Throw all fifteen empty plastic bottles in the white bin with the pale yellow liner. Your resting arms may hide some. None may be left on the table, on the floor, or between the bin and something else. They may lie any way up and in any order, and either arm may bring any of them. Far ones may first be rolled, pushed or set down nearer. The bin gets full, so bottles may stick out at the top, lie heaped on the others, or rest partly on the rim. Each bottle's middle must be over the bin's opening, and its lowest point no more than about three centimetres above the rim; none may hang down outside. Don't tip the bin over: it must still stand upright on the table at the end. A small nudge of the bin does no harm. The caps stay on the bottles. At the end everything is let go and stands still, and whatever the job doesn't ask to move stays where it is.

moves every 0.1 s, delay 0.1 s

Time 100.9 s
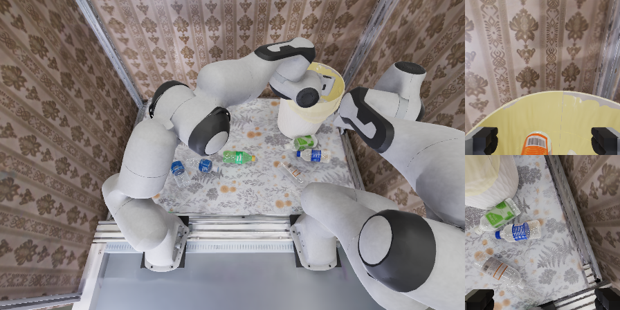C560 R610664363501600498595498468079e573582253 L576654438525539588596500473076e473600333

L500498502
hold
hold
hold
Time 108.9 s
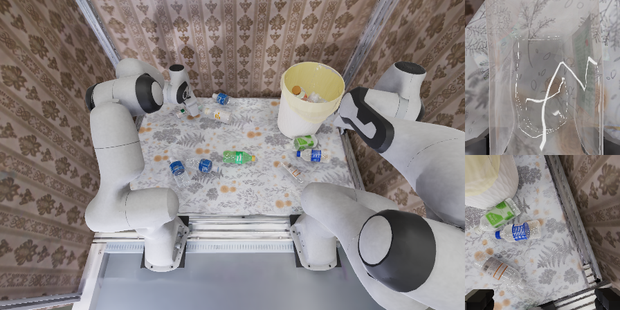C560 R610664363501600498595498468079e573582253 L431734457499600500559500419059e419614362

hold
hold
L503490499
L505479499
L516461498
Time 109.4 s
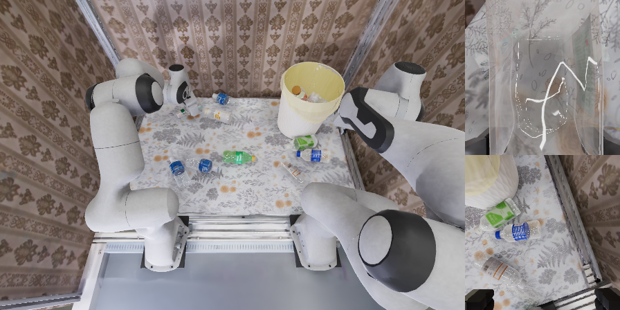C560 R610664363501600498595498468079e573582253 L431734457500600500559500420059e420613362

L526444496
L542426491500500499500
L552416486500500498500
L560413481502499496500
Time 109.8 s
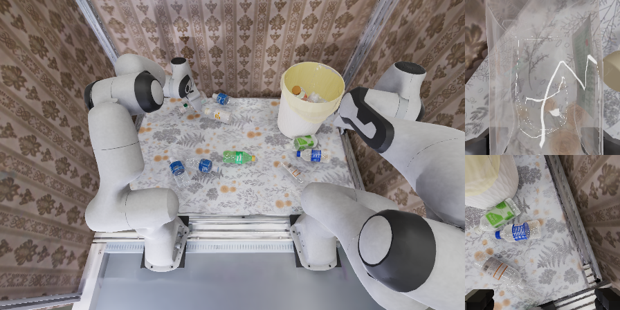C560 R610664363501600498595498468079e573582253 L439723460502600503559501419059e422609359

L563416476502498495500
L563422472503498493500
L563427471504497492500
L563431471505497491500
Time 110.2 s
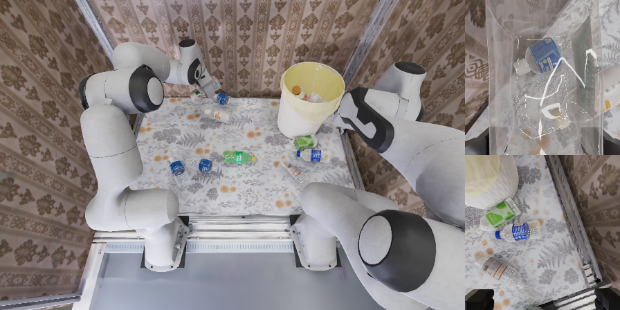C560 R610664363501600498595498468079e573582253 L460700460511599509558501419059e427599352

L564433472506497491500
L565435473508497490500
L567437474509497489500
L567439474509497488500
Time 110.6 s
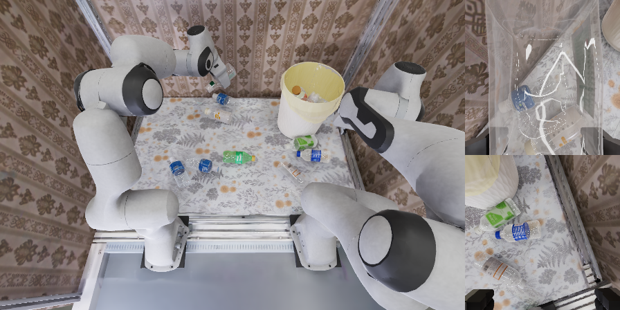C560 R610664363501600498595498468079e573582253 L482681457523596517559500419059e431592344

L568441474509497488500
L568443475510497488500
L569444475510497488500
L571446475510497487500
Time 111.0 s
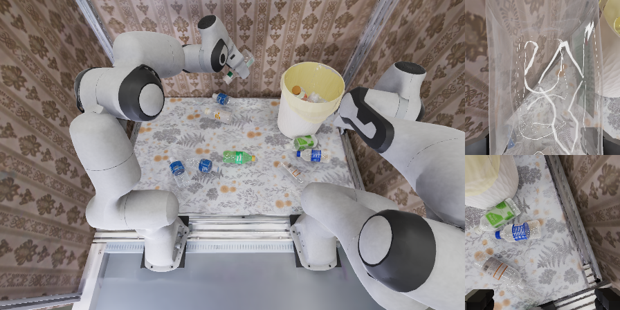C560 R610664363501600498595498468079e573582253 L504663455537589528560501420059e435588339

L572447476510497487500
L574448477510498486500
L576449478510498486500
L579451479509498486500
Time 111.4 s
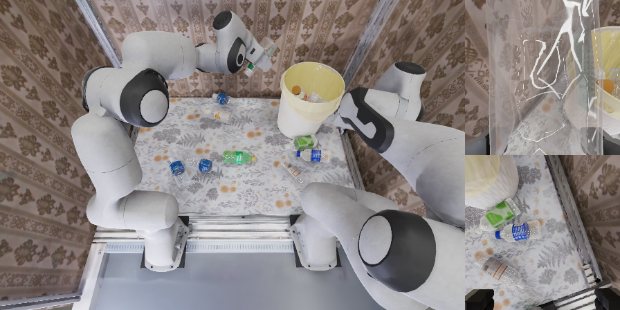C560 R610664363501600498595498468079e573582253 L527648451548578539561502421059e440586336

L581454480509498486500
L585460481510498486500
L587465483510498486500
L590475483510499487500
